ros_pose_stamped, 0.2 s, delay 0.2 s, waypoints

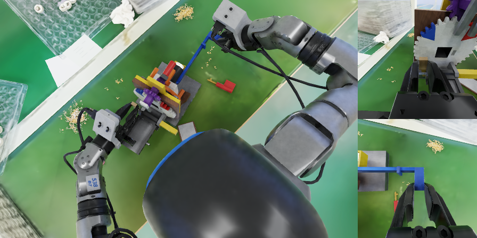R 256 -293 113, 57 13 -81, 23 -97 1, 16. L 282 -13 101, 22 -94 -27, -97 -25 6, 14. Camera 91 14 765, 14 -13 -98, -69 -72 0
right_pose: {position: {x: 0.2558, y: -0.2928, z: 0.1128}, orientation: {x: -0.945, y: -0.112, z: -0.307, w: 0.030}}
right_gripper: {position: 0.0158}
left_pose: {position: {x: 0.2822, y: -0.0127, z: 0.1006}, orientation: {x: 0.638, y: -0.475, z: 0.465, w: 0.389}}
left_gripper: {position: 0.0136}

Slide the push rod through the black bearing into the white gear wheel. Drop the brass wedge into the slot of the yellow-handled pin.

right_pose: {position: {x: 0.2560, y: -0.2928, z: 0.1133}, orientation: {x: -0.945, y: -0.112, z: -0.307, w: 0.029}}
right_gripper: {position: 0.0000}
left_pose: {position: {x: 0.2795, y: -0.0131, z: 0.0887}, orientation: {x: 0.637, y: -0.477, z: 0.464, w: 0.390}}
left_gripper: {position: 0.0000}
